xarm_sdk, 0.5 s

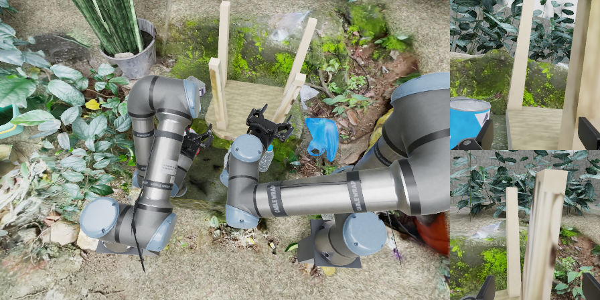R 379 -142 268, 87 -49 -4, -49 -87 4, 88. L 431 137 97, 93 -34 13, -36 -92 17, 87. Camera -153 29 950, 47 1 -88, 5 -100 2
right.set_servo_cartesian([378.9, -142.4, 267.8, 131.2, -86.9, 19.6])
right.set_gripper_position(850)
left.set_servo_cartesian([431.4, 136.7, 97.3, 52.1, -77.8, 107.3])
left.set_gripper_position(847)

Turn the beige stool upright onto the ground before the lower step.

right.set_servo_cartesian([397.7, -153.3, 116.5, -9.5, -63.2, 167.2])
left.set_servo_cartesian([416.2, 97.2, 95.8, 4.8, -65.6, 134.6])
left.set_gripper_position(850)
